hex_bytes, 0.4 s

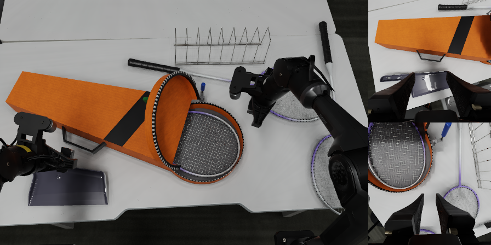R 207 790 392, -13 99 10, 30 -5 95, 26. L -293 742 243, 9 89 46, 98 0 -20, 72. Camera 908, 2 92 40, 100 -2 0

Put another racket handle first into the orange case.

82FABC8C879F83974EBDC800800800800800800470
